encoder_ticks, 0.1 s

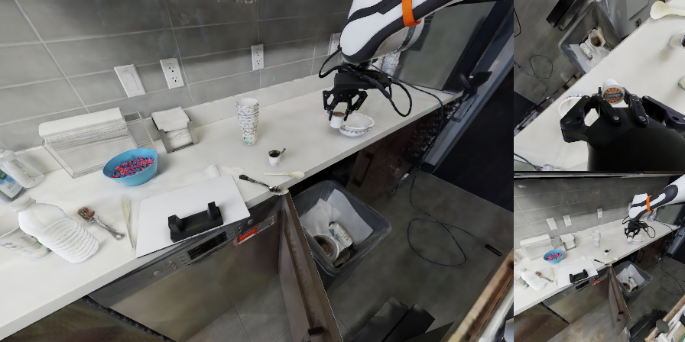R joints -4 18 -5 -103 -1 127 31, 655 -110 138, 9 -7 -99, 64 77 1, 50. Camera 245 466 451, 67 -37 -65, -52 -85 -5
2002,2257,1989,877,2039,3496,2401,50

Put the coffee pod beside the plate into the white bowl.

1930,2345,1979,1004,2062,3453,2267,24
